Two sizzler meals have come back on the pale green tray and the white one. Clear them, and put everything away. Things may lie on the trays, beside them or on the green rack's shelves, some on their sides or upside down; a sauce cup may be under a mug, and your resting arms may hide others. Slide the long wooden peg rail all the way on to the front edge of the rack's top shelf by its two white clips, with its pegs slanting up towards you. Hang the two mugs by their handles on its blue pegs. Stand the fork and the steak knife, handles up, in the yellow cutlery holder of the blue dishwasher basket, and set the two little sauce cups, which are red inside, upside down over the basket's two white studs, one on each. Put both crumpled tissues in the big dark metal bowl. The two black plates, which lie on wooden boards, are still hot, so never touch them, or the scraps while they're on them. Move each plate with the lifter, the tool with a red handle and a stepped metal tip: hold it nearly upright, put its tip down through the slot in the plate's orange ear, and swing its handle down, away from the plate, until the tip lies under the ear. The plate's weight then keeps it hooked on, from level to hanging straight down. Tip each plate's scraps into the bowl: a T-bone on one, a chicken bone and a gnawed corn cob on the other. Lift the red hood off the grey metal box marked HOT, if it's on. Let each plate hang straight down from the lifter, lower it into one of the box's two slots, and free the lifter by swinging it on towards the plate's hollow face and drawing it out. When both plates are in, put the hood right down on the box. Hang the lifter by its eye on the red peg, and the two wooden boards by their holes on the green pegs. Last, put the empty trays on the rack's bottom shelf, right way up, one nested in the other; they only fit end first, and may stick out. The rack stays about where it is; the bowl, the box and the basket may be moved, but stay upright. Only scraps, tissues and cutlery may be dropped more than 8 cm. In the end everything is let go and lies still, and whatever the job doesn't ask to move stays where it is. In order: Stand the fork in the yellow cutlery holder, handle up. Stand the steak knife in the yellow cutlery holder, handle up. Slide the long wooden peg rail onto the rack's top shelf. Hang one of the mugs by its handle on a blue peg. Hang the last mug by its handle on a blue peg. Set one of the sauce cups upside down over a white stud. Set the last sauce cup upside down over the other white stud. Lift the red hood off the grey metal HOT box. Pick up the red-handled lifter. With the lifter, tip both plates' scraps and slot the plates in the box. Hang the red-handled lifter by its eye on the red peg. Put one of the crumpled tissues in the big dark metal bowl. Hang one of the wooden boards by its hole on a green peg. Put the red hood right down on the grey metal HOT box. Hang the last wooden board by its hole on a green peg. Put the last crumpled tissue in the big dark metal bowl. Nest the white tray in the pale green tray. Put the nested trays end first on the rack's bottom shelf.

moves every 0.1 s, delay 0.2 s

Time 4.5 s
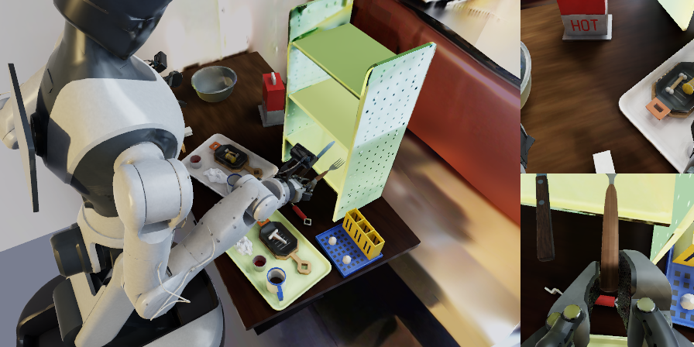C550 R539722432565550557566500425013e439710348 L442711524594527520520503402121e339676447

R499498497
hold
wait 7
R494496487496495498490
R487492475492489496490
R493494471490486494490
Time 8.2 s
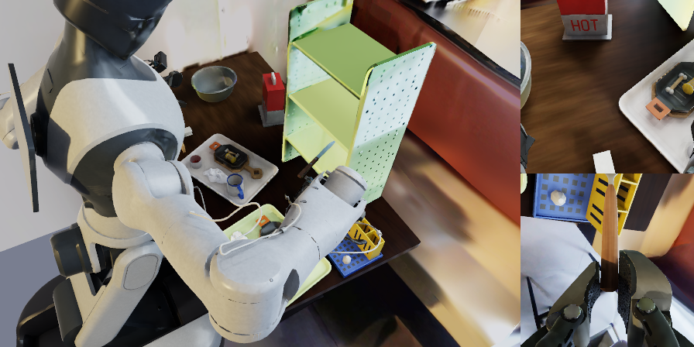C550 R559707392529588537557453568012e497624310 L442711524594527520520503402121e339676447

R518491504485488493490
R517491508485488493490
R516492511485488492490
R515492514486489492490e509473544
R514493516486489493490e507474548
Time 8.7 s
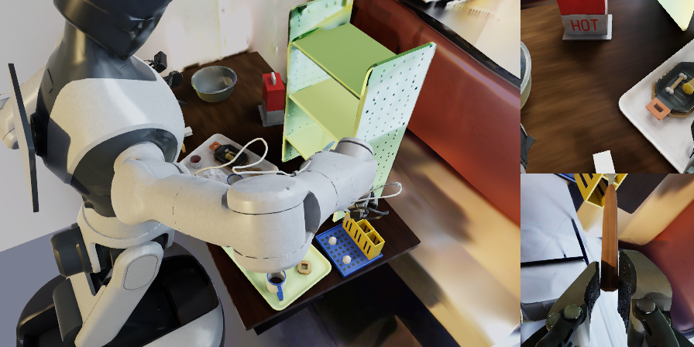C550 R568703395534592520535468588012e504608327 L442711524594527520520503402121e339676447

R515493516485489492490
R515496518485489492490
R513498518487490493490
R508500513491493495490e500490535
R505504508494496497490e499492530
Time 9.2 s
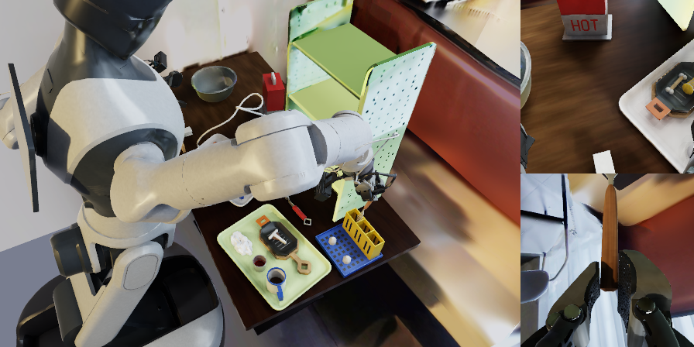C550 R575700403544590505513488598012e508599347 L442711524594527520520503402121e339676447

R506507503494497498490
R506508503495497498490
R504507503497498498490
R504506503497498498490
R504505504497498499490e499498517
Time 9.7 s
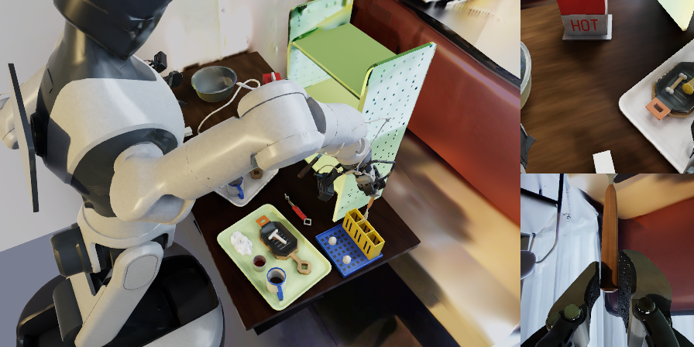C550 R577703407548588499505498600012e509597359 L442711524594527520520503402121e339676447

R504504504497498498490e498498518
R504504501497498498490
R503503500
R503500499
R502499499
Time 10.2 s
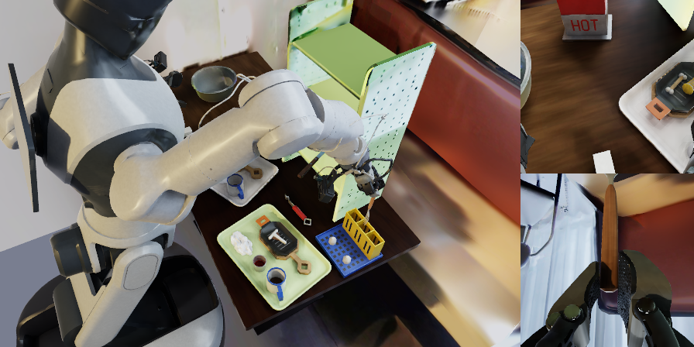C550 R578705409550586498502502600012e509598365 L442711524594527520520503402121e339676447

R502499499
R502499499
R502499499
R502499499
R502499499
R501500499
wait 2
R500507500
R500513500
R499523500
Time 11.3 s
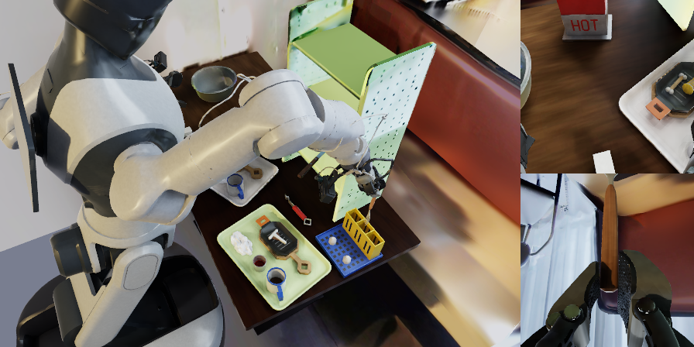C550 R579706409551586497502502600012e510598366 L442711524594527520520503402121e339676447

R500526500
R499526500
R499515500
R499512501
R500511502
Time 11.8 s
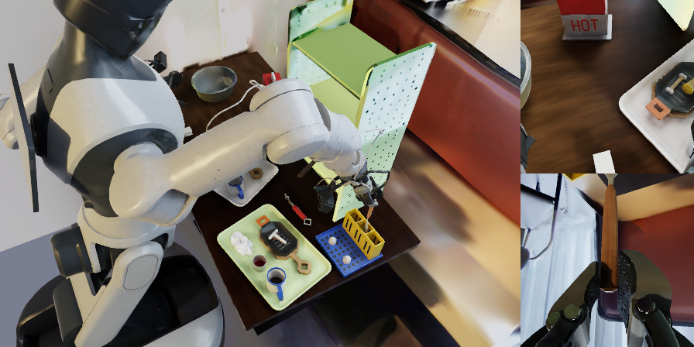C550 R579716408551586497502502600012e513604368 L442711524594527520520503402121e339676447

R499512501
R500510501
R500508501
R500507502
R500507502
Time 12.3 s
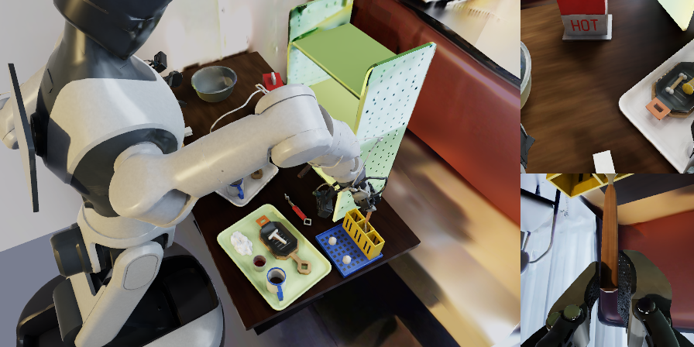C550 R579721408551586497502502600012e515607369 L442711524594527520520503402121e339676447

R500507502
R499505501
R499503501
R500501502
hold
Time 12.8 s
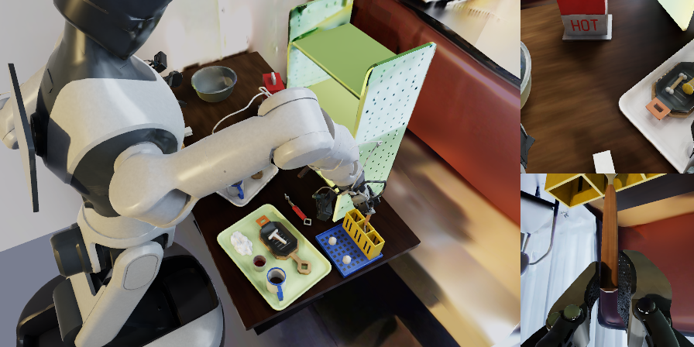C550 R579724408551586497502502600012e516609370 L442711524594527520520503402121e339676447

hold
hold
hold
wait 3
R500500500501500500528
R500500500501500500528
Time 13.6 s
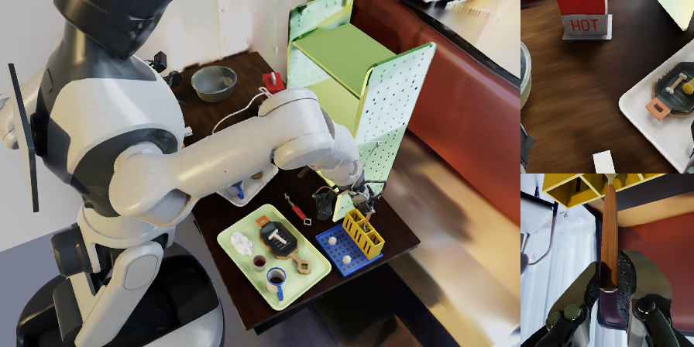C550 R579724408551586497502502600012e516609370 L442711524594527520520503402121e339676447

R500500499500500500522
R499500499500500500506
hold
hold
hold
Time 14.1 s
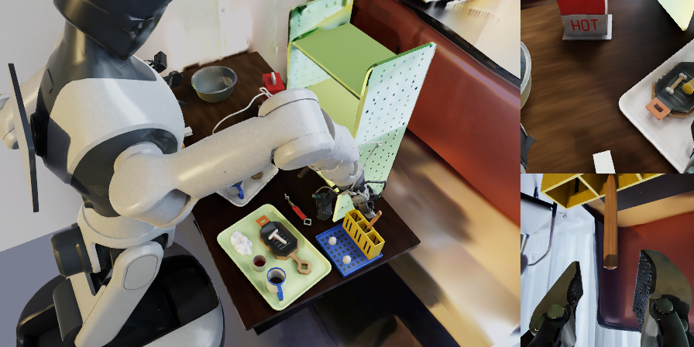C550 R579724409551586498502501600039e516609369 L442711524594527520520503402121e339676447

R495491500
R490482500
R489477501
R489476502
R488481499506504502500
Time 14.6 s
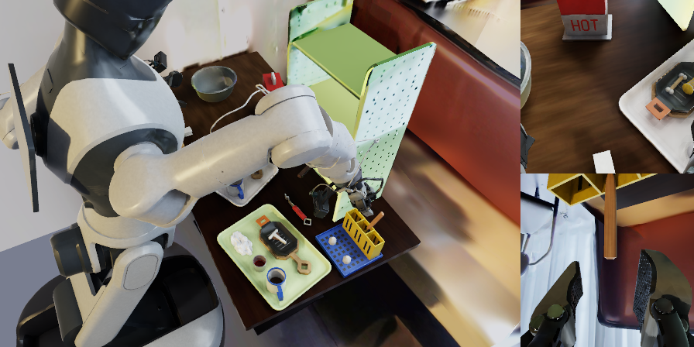C550 R576721408550586498502502600039e515606367 L442711524594527520520503402121e339676447

R488486495513507505500
R492494491515509506500
R495499489516510507500
R496503489516510507500
R497505489515510507500
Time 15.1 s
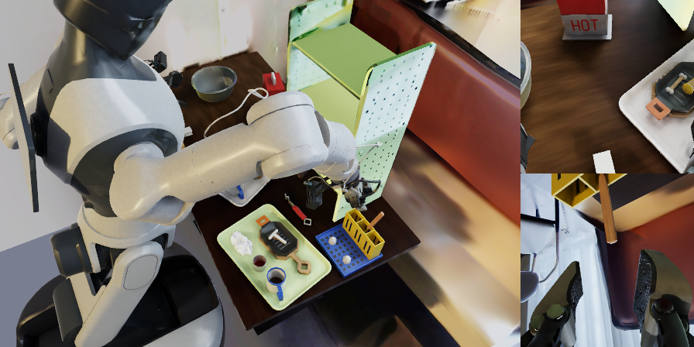C550 R570714407545589508512485598039e512602356 L442711524594527520520503402121e339676447

R496506489515509507500
R496506489516509507500
R496506489516510508500
R496506490516510508500
R496506491515510507500
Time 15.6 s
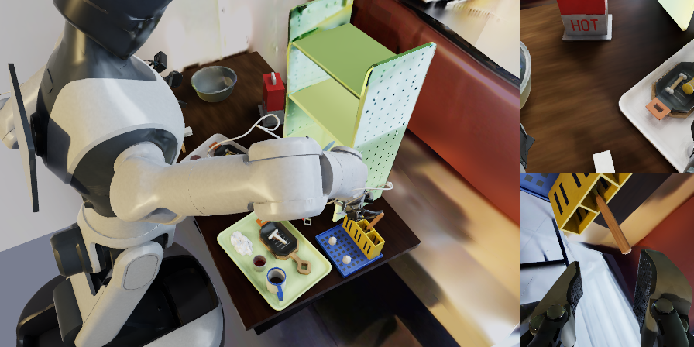C550 R569716403536589528530461587039e511607339 L442711524594527520520503402121e339676447

R496506491515510508500
R494505493516510508500e491523468
R495505493515510507500e490524469
R492504496516510508500
R490504497516510508500
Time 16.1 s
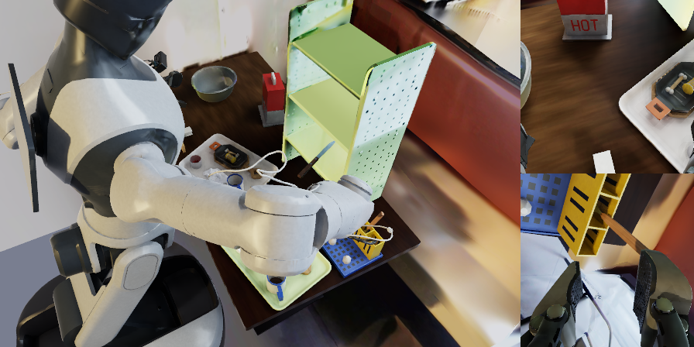C550 R566718400531583546550445567039e507616324 L442711524594527520520503402121e339676447

R489503498515510508500
R487503499515510508500
R485501502515511507500
R483501504515512507500
R478498510515512507500
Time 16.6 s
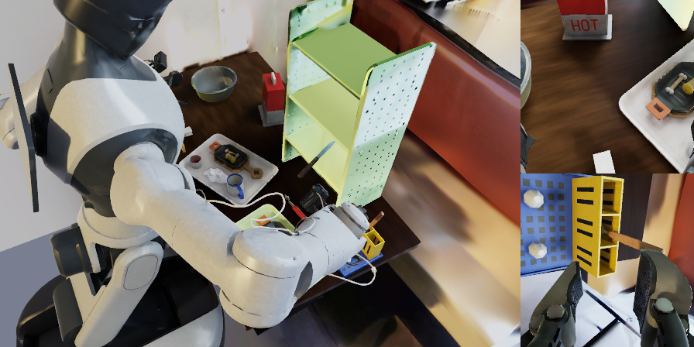C550 R561720399531573562567438540039e501627312 L442711524594527520520503402121e339676447

R473496514514512507500
R471495520514512507500
R471495522515511507500
R472498522515510507500
R473502520514510507500
